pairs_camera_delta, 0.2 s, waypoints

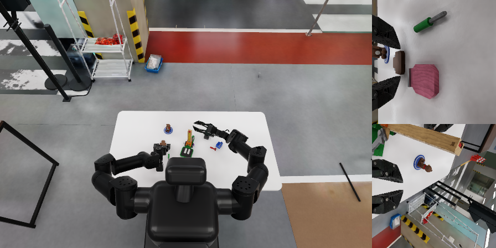R 62 7 1496, -79 -28 55, 36 -93 4, 17. L -171 149 1538, 1 -21 98, -100 -2 0, 59. Camera 1384, 1 -54 -84

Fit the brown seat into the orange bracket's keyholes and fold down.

R: rotation rx=+0.0 ry=+0.0 rz=-0.1 grip=-1 | L: position x=-2 y=+2 z=-12 rotation rx=+0.1 ry=+0.0 rz=+0.0 grip=+1
